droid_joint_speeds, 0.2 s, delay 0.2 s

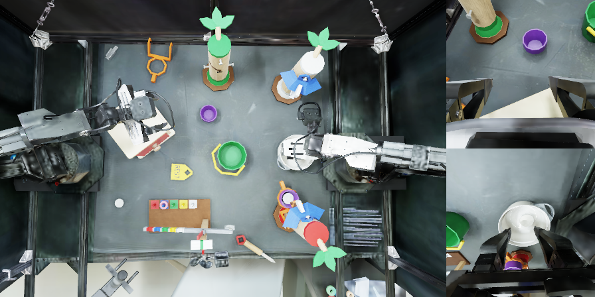R joints -13 -20 55 0 55 78, 36 -267 65, 0 0 -100, 0 -100 0, 51. L joints 25 -24 50 0 19 11, 147 155 150, 27 -63 -73, -95 -27 -12, 66. Camera 2 -3 852, 6 -3 -100, 0 -100 3

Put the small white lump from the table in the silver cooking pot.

[0.01, -0.12, -0.11, -0.02, 0.19, 0.01, 0.26, -0.85, -0.08, 0.12, 0.09, 0.55, 0.54, 0.07]
